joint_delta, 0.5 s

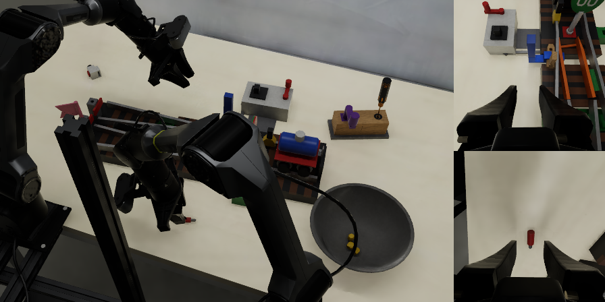R joints 70 116 -70 -11 60 -32, 128 8 43, 10 -25 -96, 93 37 0, 35. L joints -6 115 -83 -45 60 99, 412 126 132, 13 -63 -76, -98 -19 -1, 30. Camera -360 -317 960, 57 25 -78, 40 -92 0

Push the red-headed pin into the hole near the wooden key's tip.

R506531491485500517499 L500500500500500500499
